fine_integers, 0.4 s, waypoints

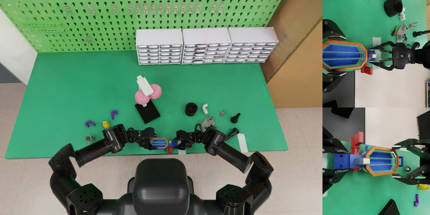R 381 -90 24, -2 67 -74, 100 2 0, 32. L 378 30 74, 1 -70 -71, -100 -3 1, 67. Camera 28 -7 1248, 45 0 -89, 0 -100 0
38061,-8993,2422,-17670,-18088,-6846,3194,37751,2969,7410,17992,-17342,7219,6684

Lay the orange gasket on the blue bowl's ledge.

38047,-9062,2345,-17689,-18087,-6861,4754,37655,3044,7293,17983,-17348,7225,8204
